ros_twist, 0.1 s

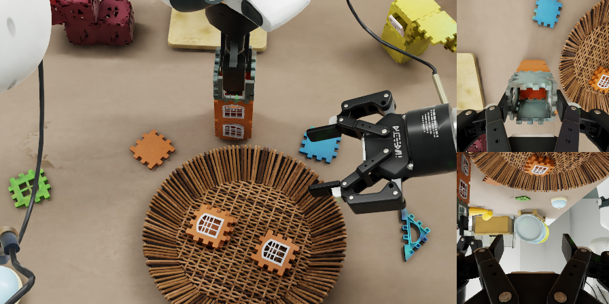R 385 -82 179, 0 91 -42, -100 0 0, 72. L 549 14 137, 0 0 -100, -100 2 0, 63. Camera -7 2 867, 50 2 -86, 4 -100 0

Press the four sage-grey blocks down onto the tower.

right_twist: {linear: {x: 0.000, y: 0.000, z: 0.000}, angular: {x: 0.00, y: 0.00, z: 0.00}}
right_gripper: {position: 0.072}
left_twist: {linear: {x: 0.000, y: 0.000, z: 0.000}, angular: {x: 0.00, y: 0.00, z: 0.00}}
left_gripper: {position: 0.062}
